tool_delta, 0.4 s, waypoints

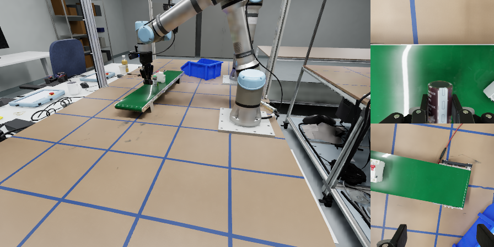R -70 87 1487, -9 100 4, 7 -3 100, 88. L -226 334 1111, 0 100 0, 26 0 97, 31. Camera 458, 0 49 87, 100 0 0

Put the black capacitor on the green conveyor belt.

R500500500 L499505501500500501469
